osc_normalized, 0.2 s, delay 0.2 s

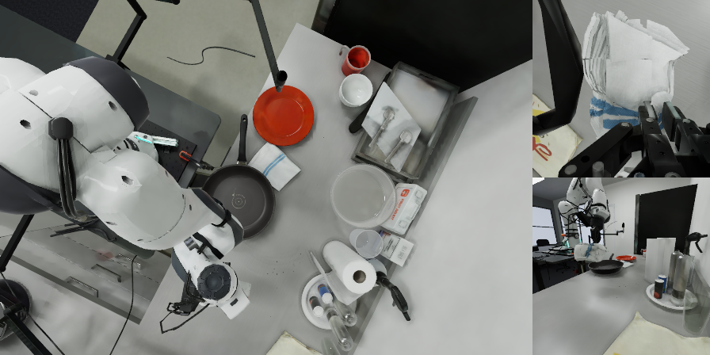R 480 -225 240, 9 -37 -92, -35 86 -38, 14. Camera 454 127 1080, -2 3 -100, 89 46 0

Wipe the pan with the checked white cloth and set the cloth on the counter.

[-0.065, 0.111, 0.001, -0.008, -0.005, -0.056, 0.99]
